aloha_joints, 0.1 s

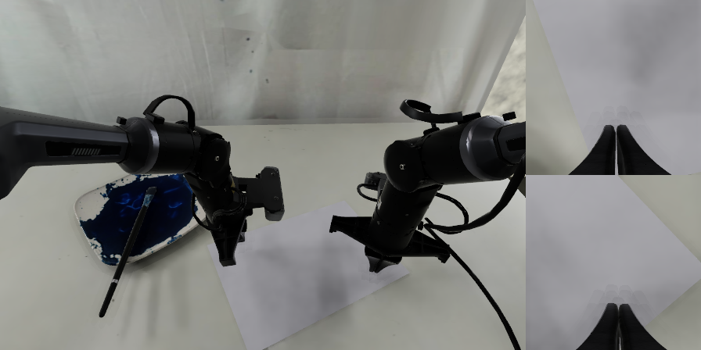R joints 11 102 -54 1 42 38, 295 -202 34, 6 2 -100, -34 -94 -4, 0. L joints -38 121 -82 -4 44 49, 351 24 40, 17 -13 -98, -99 -7 -16, 0. Camera -5 -36 486, 76 2 -65, 0 -100 -4
[-0.660, 2.113, -1.426, -0.069, 0.764, 0.858, 0.00, 0.190, 1.784, -0.936, 0.016, 0.732, 0.665, 0.00]

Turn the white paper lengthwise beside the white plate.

[-0.669, 2.127, -1.428, -0.059, 0.746, 0.856, 0.00, 0.192, 1.795, -0.939, 0.018, 0.734, 0.668, 0.00]
